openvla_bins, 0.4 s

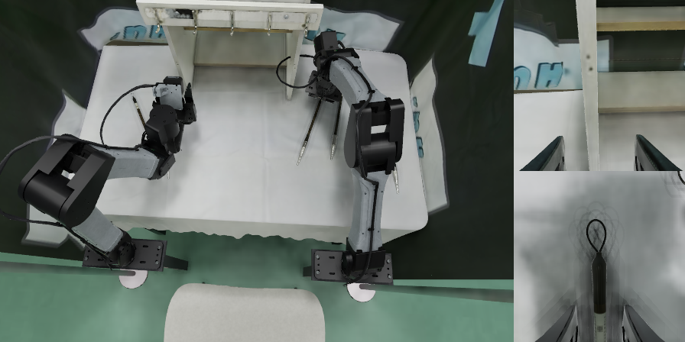R 203 -234 987, 8 9 99, 93 34 -11, 30. L -207 -225 854, 3 -88 47, 100 4 0, 46. Camera 871, 1 -32 -95

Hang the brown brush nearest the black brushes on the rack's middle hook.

128 118 121 137 127 129 78 128 128 128 128 128 128 119
